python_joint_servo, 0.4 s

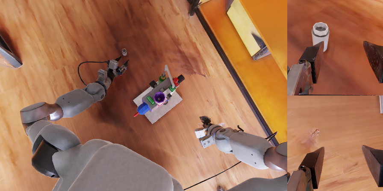R joints 26 53 -129 96 -1 -11 3, 393 -211 112, 29 28 -92, 55 74 39, 50. L joints 60 -51 13 -64 -59 -21 -7, 520 340 78, 90 -5 -44, 2 -99 15, 50. Camera 122 3 1427, 19 10 -98, 46 -89 0
right.servo_j([0.449, 0.931, -2.247, 1.672, -0.018, -0.199, 0.048])
right.gripper.move(0.050)
left.servo_j([1.046, -0.885, 0.222, -1.121, -1.027, -0.360, -0.127])
left.gripper.move(0.050)

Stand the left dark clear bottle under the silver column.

right.servo_j([0.457, 1.001, -2.350, 1.659, -0.135, -0.305, 0.065])
left.servo_j([0.984, -0.968, 0.244, -0.936, -0.897, -0.415, -0.184])
